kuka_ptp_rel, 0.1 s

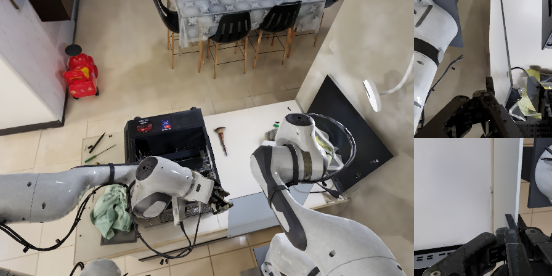R joints -16 -52 17 -164 13 101 -104, 224 -297 242, -21 2 -98, -98 -1 21, 5. L joints 61 50 -106 -156 37 160 8, 224 -123 257, -15 -65 -75, 98 1 -21, 40. Camera 4 0 1041, 52 -12 -85, -22 -98 0

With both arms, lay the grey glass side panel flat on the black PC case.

R: GRIP(0.0)
L: PTP_REL {A1 -0.80, A2 -0.57, A3 0.70, A4 0.09, A5 0.08, A6 0.78, A7 -0.10}
L: GRIP(40.0)
